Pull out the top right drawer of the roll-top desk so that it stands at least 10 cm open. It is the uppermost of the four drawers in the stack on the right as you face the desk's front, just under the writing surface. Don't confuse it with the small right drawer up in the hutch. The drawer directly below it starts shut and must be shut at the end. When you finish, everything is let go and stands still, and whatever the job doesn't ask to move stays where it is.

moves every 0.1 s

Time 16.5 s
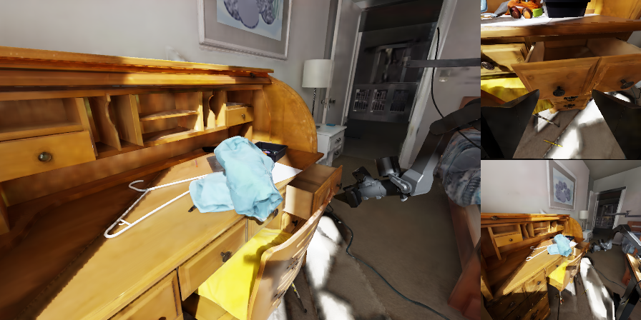C519 R599602442438546564572501569086

done
